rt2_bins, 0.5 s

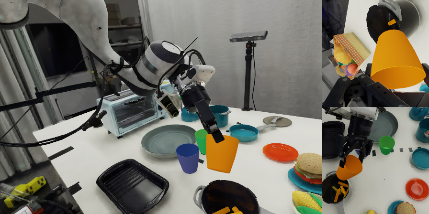R 527 -259 165, -34 -68 -65, 64 34 -69, 77. Camera 186 -450 414, 62 71 -32, 70 -69 -16

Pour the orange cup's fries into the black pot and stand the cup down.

0 140 137 122 137 64 91 148
